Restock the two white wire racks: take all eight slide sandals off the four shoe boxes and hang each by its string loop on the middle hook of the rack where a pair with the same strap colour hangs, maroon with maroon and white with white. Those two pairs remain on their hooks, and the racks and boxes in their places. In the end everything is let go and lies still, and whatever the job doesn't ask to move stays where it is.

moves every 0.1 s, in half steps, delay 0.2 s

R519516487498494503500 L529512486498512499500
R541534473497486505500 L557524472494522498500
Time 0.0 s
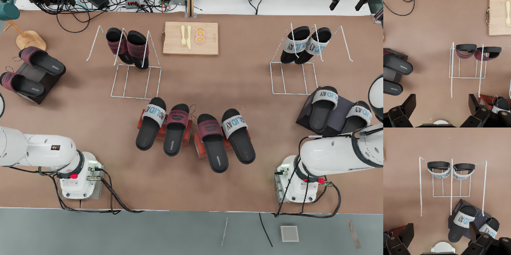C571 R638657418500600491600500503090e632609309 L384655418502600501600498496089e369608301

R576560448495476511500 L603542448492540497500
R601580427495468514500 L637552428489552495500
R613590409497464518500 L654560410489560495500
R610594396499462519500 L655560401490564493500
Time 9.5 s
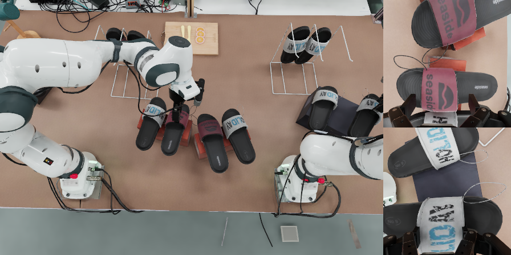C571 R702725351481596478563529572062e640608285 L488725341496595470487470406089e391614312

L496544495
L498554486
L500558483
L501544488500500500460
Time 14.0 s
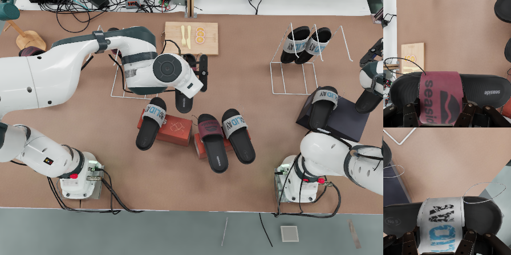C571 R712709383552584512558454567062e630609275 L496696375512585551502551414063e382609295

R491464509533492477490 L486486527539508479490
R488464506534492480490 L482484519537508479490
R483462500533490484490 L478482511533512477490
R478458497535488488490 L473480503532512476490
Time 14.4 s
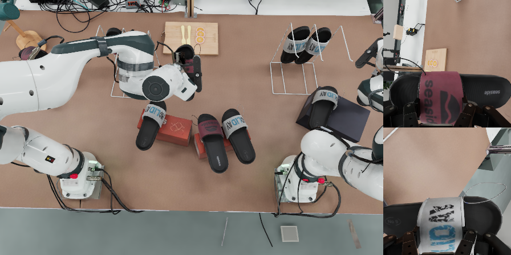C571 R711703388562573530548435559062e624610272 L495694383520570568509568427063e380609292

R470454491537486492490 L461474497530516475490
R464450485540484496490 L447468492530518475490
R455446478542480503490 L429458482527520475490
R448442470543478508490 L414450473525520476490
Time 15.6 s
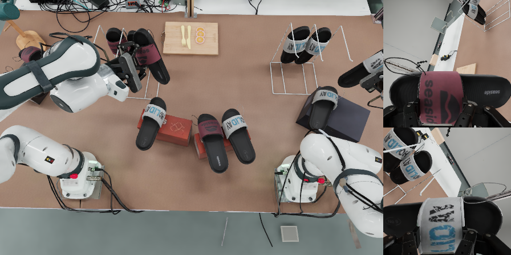C571 R684685382521543588552419527062e633629238 L456673382553539575522579443063e356615261

R372582500502452543490 L345604439476502517490
R384602499492456536490 L357632446473498520490
R396616491485462528490 L380656447472496522490
R412626482479466522490e613510555 L398670447472494522490
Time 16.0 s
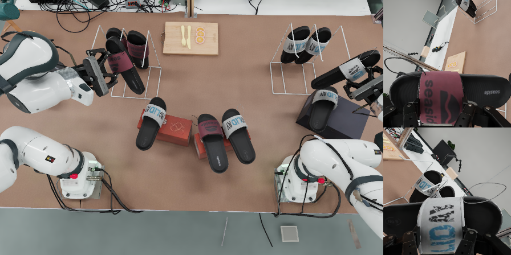C571 R663694381486537592564432537062e653637234 L430680376551549570521572434063e347622250

R427628478475472514490 L418668447473494520490
R441624476474476509490 L429664448476494520490
R460608487475484504490 L444642465481496516490
R476596495477488501490 L456624479482498515490
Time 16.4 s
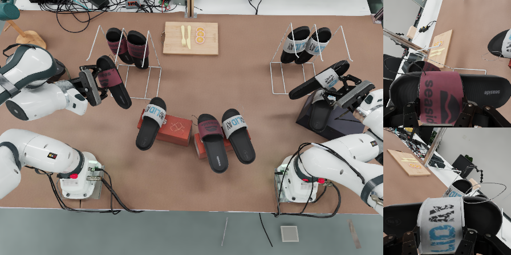C571 R648709380466539586565444551062e670642239 L416700372543561567520566427063e350624247

R495568511483492496490 L474588499485502511490
R507546525489496492490 L491560513487508508490
R518528520493498490490 L506540509488512506490
R522516513496500492490 L514530500489514505490
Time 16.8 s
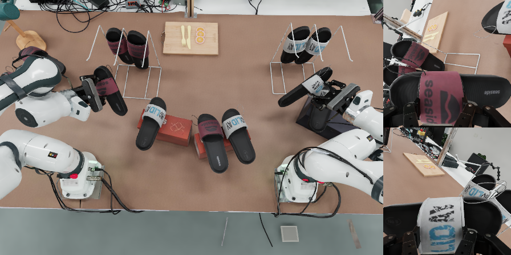C571 R640722380456544578563454562062e682644247 L407716371534566567523563426063e351622249

R524510507497504493490 L516522494489514505490
R525508503496506495490 L514518490491514506490
R522508501496506495490 L512514489494514505490
R522508501496506495490 L514514488494514505490
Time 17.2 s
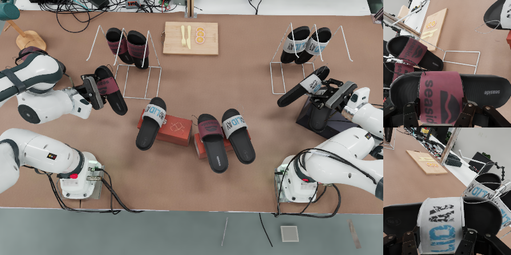C571 R639724382455546576561453564062e685644251 L407719373533568566523561425063e349619255

R520506499496504495490 L512514486495512504490
R516504499 L510510490493508503490
R511502498 L505506493494506501490
R504502498
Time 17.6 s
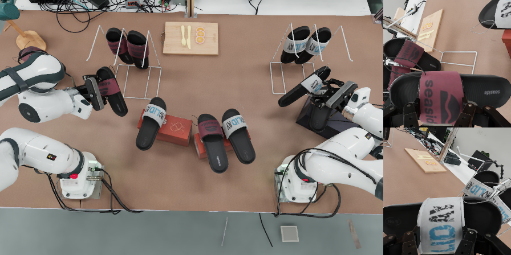C571 R641725382457547577561453563062e685644250 L408720372535569563519561423063e348618257

hold
hold
hold
hold
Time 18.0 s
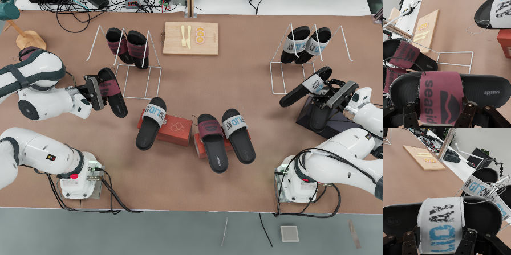C571 R643725382458548577561453563062e684643250 L408721372536571561517559421063e348617259

R497498500
R497496500
R497496500
R497496500
R497496500
R497496500
R497496500
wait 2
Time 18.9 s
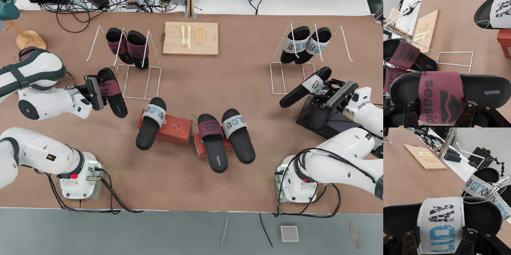C571 R642725382458549576561453564062e683642251 L408721372536571561517559421063e348617259

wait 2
R501496516504502498490 L500498510506498499490
R501494533505502493490 L501498523508496496490
R504494542507504490490 L501498533511494495490
R506494551508504486490 L502502536512494496490
R504490542510502490490 L503506524508496499490
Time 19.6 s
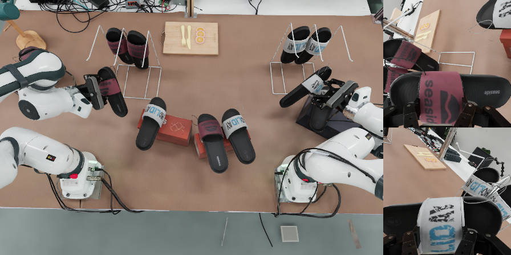C571 R642725383459550576561453564062e684642251 L408721373536570562518560422063e347617260

R503488534509502494490 L501508513
R506488526510502497490 L498510506
R507488522508502496490 L495510504
R508490520508502496490 L495510504
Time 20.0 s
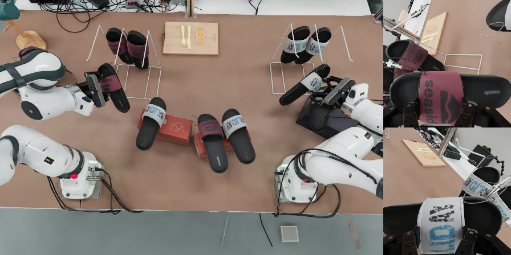C571 R642726386461551576559450564062e685643252 L409720377536566565521562425063e342618262

R506490519508502496490 L495510504
R508490530507502493490 L497510518505496503490
R508492537509502491490 L501510530508494503490
R509494543506502487490 L506510541510494502490
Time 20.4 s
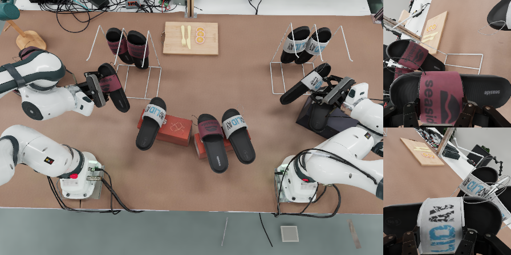C571 R643726387462550578559448562062e686645252 L409720377536566566522563426063e341618263

R508496545506502487490 L509512546509494501490
R509500550507500483490 L511518554510492500490
R511504554507500480490 L511526561510490500490
R512504560508500479490 L510530569512488501490
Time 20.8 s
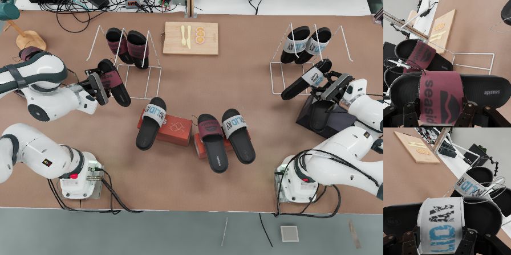C571 R644725392466550580557444560062e689649252 L409719382533561572524568431063e338618265

R512504562509502477490 L511530574512488501490
R514500564510500475490 L512528580510488502490
R517498563511500474490 L512524584510488502490
R518496564511500474490 L510522586510488502490
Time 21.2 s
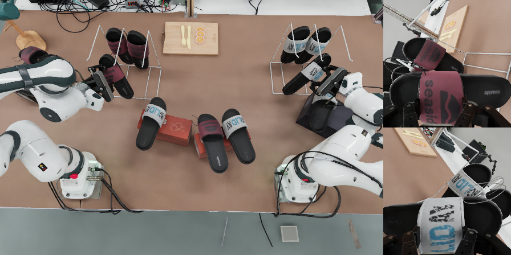C571 R646727402473552581552437558062e695654257 L410721391529553580528575440063e334617276

R519496560511500474490 L509522585510488502490
R515496545509498480490e524532522 L507522566508490503490
R512500538508498481490e522536518 L506528558505492503490
R512504531509498484490 L506530551505494503490e562480568
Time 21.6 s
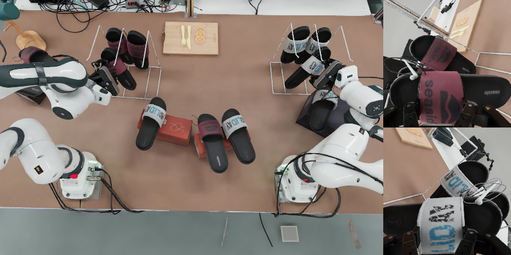C571 R648727411479551583545430555062e700658262 L411722401524546585532579448063e338613287

R512510528508500486490 L504530547503494502490e558484563
R509510519505498489490 L502526538
R507512517505498489490 L503524534500496503490
R507512515505498489490e515538503 L501520533502498504490
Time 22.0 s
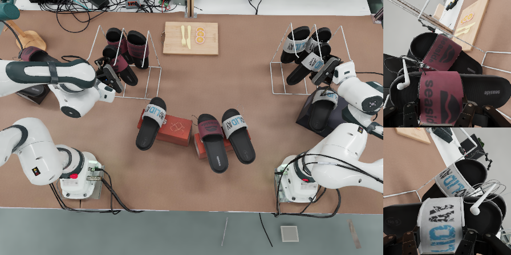C571 R649727416483551584541426553062e703662265 L412724406521543588533581452063e343611294

R508512516505498489490e513542502 L500520534503496502490
R507512515505498489490 L500524534
R506510516507498490490 L500526534503496502490
R505508513506498492490 L501524530
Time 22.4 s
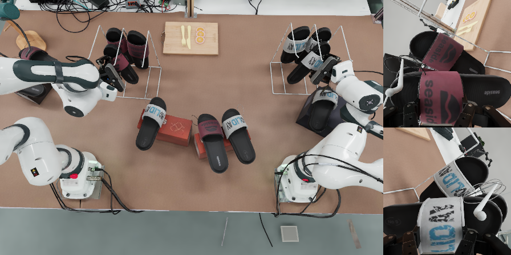C571 R650728418485551585538424552062e704665266 L412725409520541589534582454063e347611297

R505508511506498492490 L502522526
R505506506505498493490e506524499 L501520523
R505506503505498493490 L499516519
R504506501503498495490 L499514519
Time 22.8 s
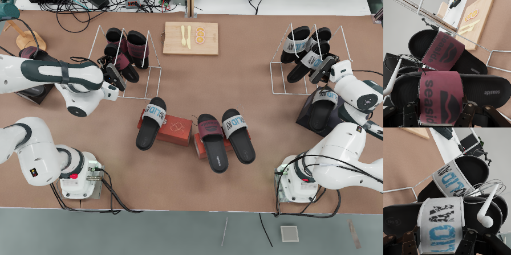C571 R650728419485550585538423552062e706669267 L413726411519540590534583456063e350610299

R504506501503498495490 L498512516
R504504501 L498512516
R504502501 L498514513
L499514509
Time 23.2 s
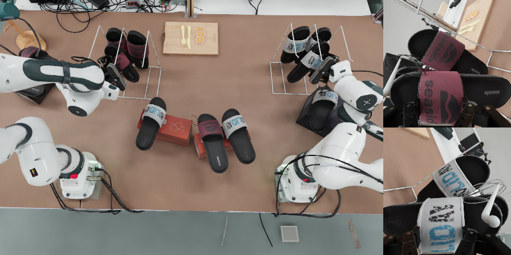C571 R650729420485549586536422551062e706670267 L413726412519540590534583456063e351610300

L501510506
L502504501
hold
L498498496
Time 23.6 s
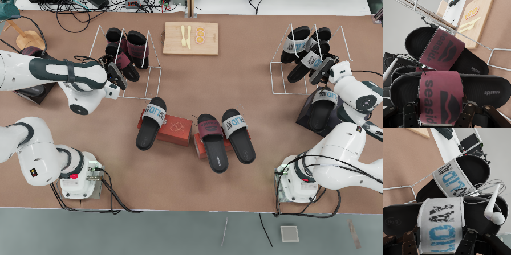C571 R651729420486549586535421550062e706671266 L412728413519540590533583456063e355609302

L498498496
L498498496
L498498496
L498498496
L498498496
L498498496
L498498496
L498498496
L498498496
L498498496
L498498496
L498498496
L498498496
R500500497498500499523 L498498496500500500522
R500500497498500499523 L497498498500500500522
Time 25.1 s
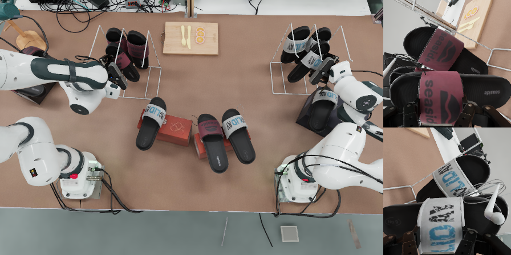C571 R651729420486549586535421550062e706671266 L413728414519540590533583456063e356609302

R500500497498500499523 L497498498500500500522
R500500497498500499518 L497498498500500500516
hold
L502498497
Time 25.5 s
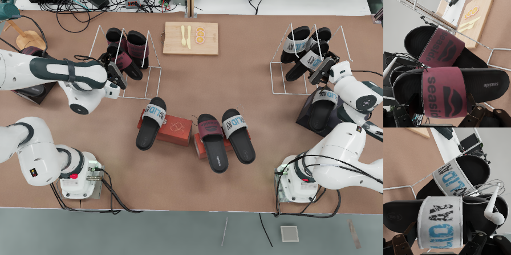C571 R651729420486549586535421550083e706671266 L412728414518541589534583455083e355609302

hold
R500504497
R501504496
R501504496
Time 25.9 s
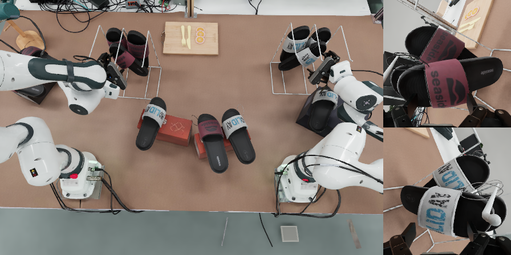C571 R651729420486548586535421550085e706671266 L412728413519541589535583455084e354609302

R501504496
R500504497
R498500474 L499498477
R500496451 L496494453
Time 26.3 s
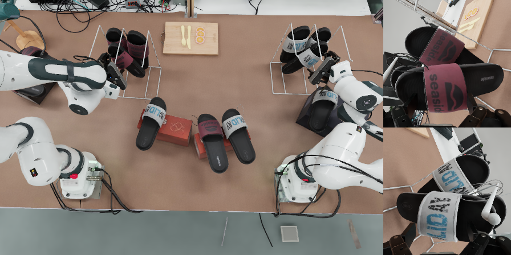C571 R651729420486548586535421550085e706671266 L412728413519541589534583455084e354609302

R501492415494498501500 L491488415489506502500
R503490385490498500500e420418395 L483478385480510501500
R507488355486496500500 L477466359471516499500
R508490337481498499500 L473454344468518497500
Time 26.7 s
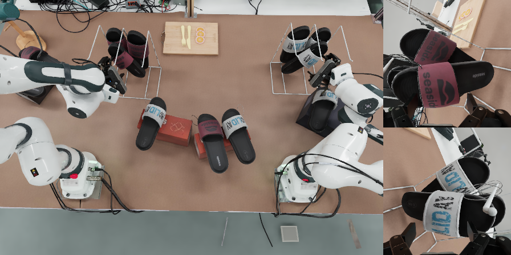C571 R650727414485549586535421551085e702667260 L413730406520545587530582451084e350610297

R552478363483518510505 L505442357470514486505
R596470399483536520505 L538438377473506476505
R637460445487556532505e364398460 L587440415478494462505
R658450481494568540500 L620452441475484455500
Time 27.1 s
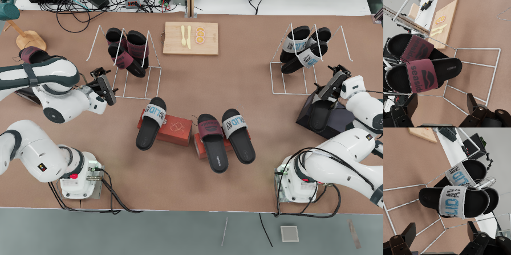C571 R655722394487553584540425553087e684652243 L411725384529561574525570433087e335616276

R650452506496576544500 L645462458470474449500e519478543
R641452519497578547500e476482500 L663466463466466444500e529462577
R618460524496576544500e490484507 L666472470462456443500
R598462525497570539500 L663478478459450447500
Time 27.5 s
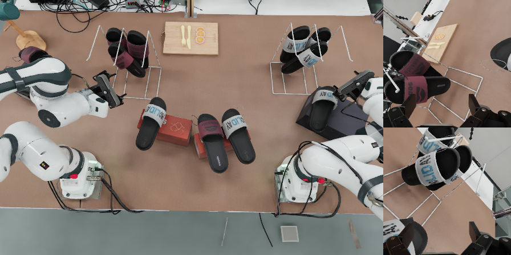C571 R677718388506559581569439539090e666640237 L427715374538561570544555428089e333620265

R575472519497562535500 L646496483457446453500
R560478513497556532500 L635510485456442459500
R545482510499548526500 L619522488455442466500
R537482507499542522500 L609528488458442470500
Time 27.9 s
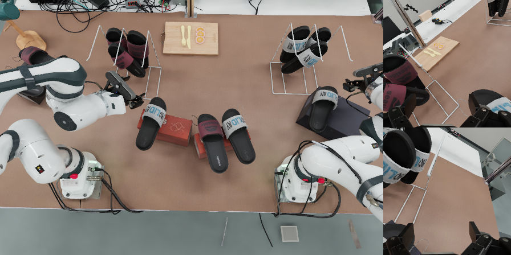C571 R690716390522566572589457512090e664638238 L447708368540561568571526435089e336617272

R531482505499540522500e489474519 L597532488460442474500
R527484504499542522500e487472522 L591534486460442477500
R523486502498542520500 L583536483462442481500
R522486501499540519500 L580536480463442483500
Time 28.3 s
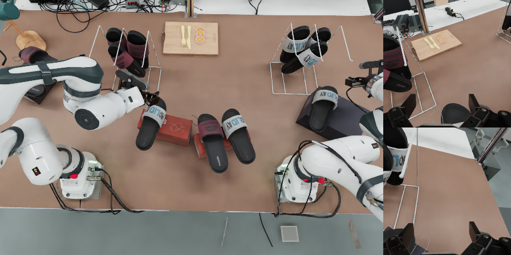C571 R693717389528572564595468493090e663636239 L459707365533567566589502454089e344612280

R517488497499542519500 L575536480464442485500
R516488494499544522500 L575536477463442486500
R511488491499548522500 L574538474464442489500
R507488490499550522500 L573538473464440489500
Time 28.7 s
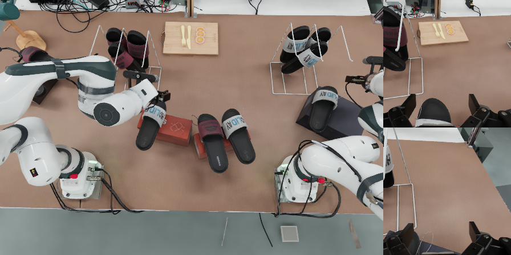C571 R694719386533578553594478475090e661632242 L467708363525575561597486479089e351610285

R502488487501554523500 L574540469463438491500
R498488486500556524500 L574540464463436491500
R494490484500558524500 L577540461461434492500
R492488484500560524500 L579540458460432494500
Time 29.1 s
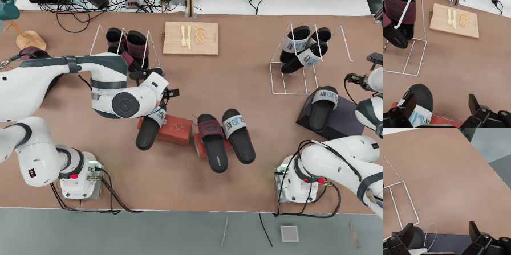C571 R693721382535584541587487452090e659630244 L474708359516583553597476508089e360608289

R489486485500564524500 L581540454459428496500
R488484486498566523500 L583542451458426497500
R487480491498568523500 L591542447455422498500
R485478497498568523500 L595542442454418499500
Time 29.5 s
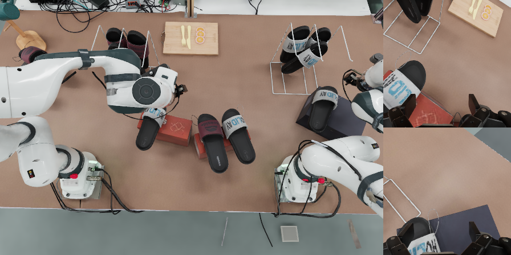C571 R688725375532591525569495428090e657628246 L482709354508591539587474542089e369608293

R480474503498568523500 L600542441453416501500
R479472509497568522500 L604540439452414503500
R474470516497568522500 L608540437451412504500
R473468525495566521500 L610540438449412506500
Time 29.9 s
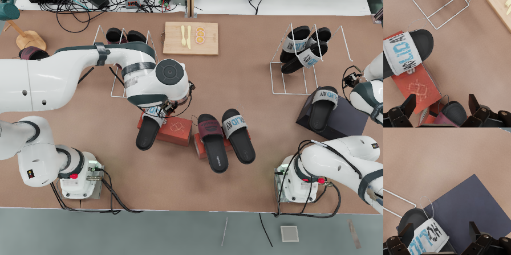C571 R683727368525596509541498409090e655624249 L492709348503598520563483575089e380609298

R469464534493568520500 L611538439450414509500
R467462543493570520500 L609538442450416509500
R464458558492572519500 L603542451453422511500
R463458567490572517500 L596546455456428513500
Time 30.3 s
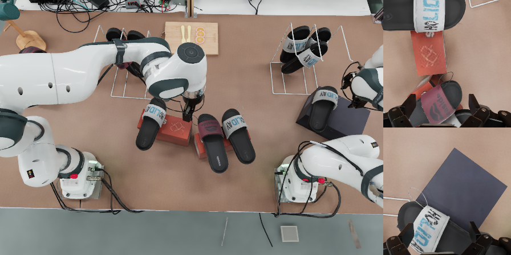C571 R675727366512599496508495400090e655621256 L505708340503600496528503596089e392612302

R473482566491560513500 L579564460464442513500
R482508563494548508500e483460601 L565582463471452514500
R499524553498532503500e484470582 L546592466478468514500
R511532547503518500500 L534594473484478513500
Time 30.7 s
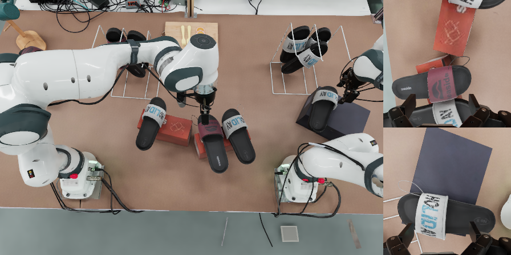C571 R667725368499599487479487403090e655616265 L516709335507598481499519598089e401616306

R519514545507510497500 L526576477488486511500
R518498544511508498500 L522560479490488510500
R512484545513506499500 L519546479491488509500
R511478547514506500500 L519540479491490509500
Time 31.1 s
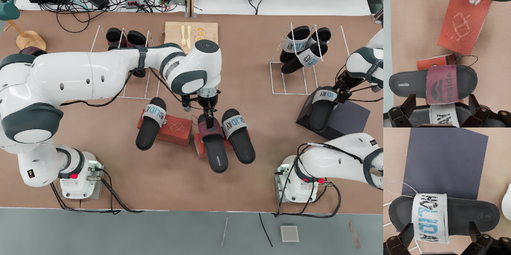C571 R665733369496598481468481407090e652612276 L519716333507597475490525596089e405619308

R509476546514504500500 L519540479491490509500
R511476547514504500500 L519540479493490510500
R510478539513504499500 L515540482494492508500
R506482526507502500500 L513536485494496508500
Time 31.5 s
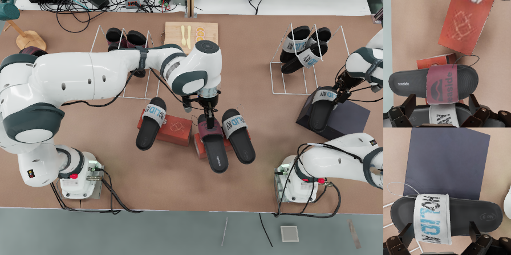C571 R666733371496598483467482407090e652612277 L520717333507596475488526596089e406619308

R501488513 L507528490497498505500
R498494503 L502514497
R497498498
R498498496 L494492501
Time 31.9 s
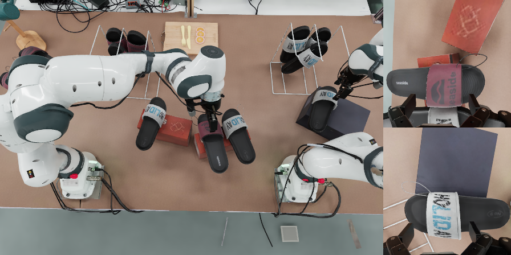C571 R667730375496599487466486407090e653612277 L522722331505596472485528595089e410622309

R499498494 L493490500
R499498494 L492492501
R499498494 L490496500
R499500494 L490496500
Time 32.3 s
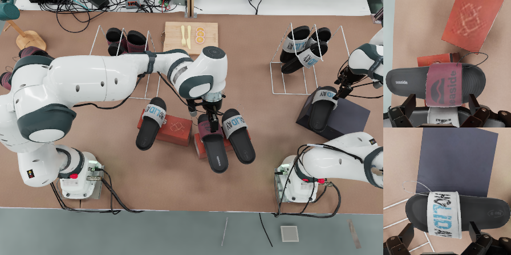C571 R667730375496599487466486407090e653612277 L523723331505596472484528595089e411622310

R499500494 L491496499
R499502494 L491496499
R499502494 L492498497
R499502494 L492500497
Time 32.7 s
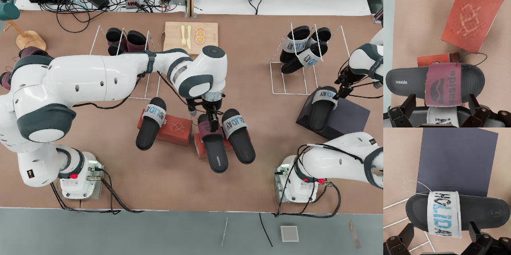C571 R667730375496599487466486407090e653612277 L522722331505596472484528595089e411622310

L492504497
L494504498
L497504500
hold
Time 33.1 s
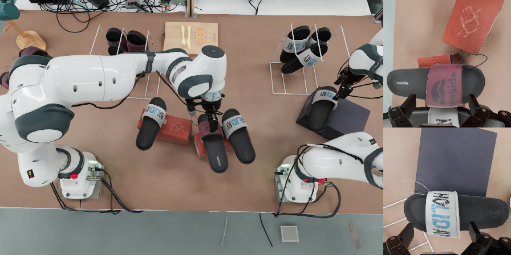C571 R667730375495599486466486407090e653612276 L521722331505596472484528595089e410622309

hold
L503500502
L503500502
L503500502
hold
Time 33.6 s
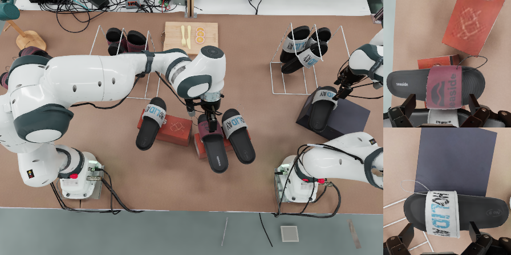C571 R666730375495599487466486407090e653612276 L521722331504596472484528595089e410621309

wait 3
R503518500501502498500 L502518497500502500500
R504534501 L503534492500504500500
R504534501 L503532492
R505528506 L505526496
